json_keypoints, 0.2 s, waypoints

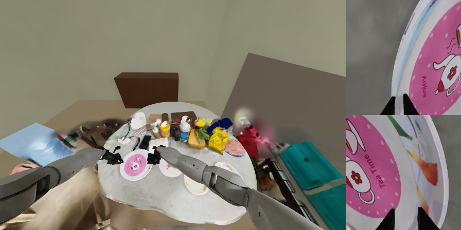R 514 256 60, 0 54 -84, 1 -84 -54, 21. L 520 491 48, 1 -55 -84, -1 -84 55, 7. Base. Camera 155 59 880, 77 1 -64, 1 -100 0
{"right": {"points": [513.7, 191.8, 161.7, 513.8, 273.4, 71.3, 514.0, 238.8, 49.4]}, "left": {"points": [519.3, 556.8, 148.7, 519.8, 479.5, 55.9, 520.0, 502.2, 40.9]}, "base": [0.0, 0.0, 0.000]}

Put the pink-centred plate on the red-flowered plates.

{"right": {"points": [513.1, 197.2, 150.1, 513.1, 280.4, 60.9, 513.5, 242.6, 36.9]}, "left": {"points": [519.2, 555.8, 149.5, 519.7, 482.6, 53.9, 519.7, 499.5, 43.1]}}
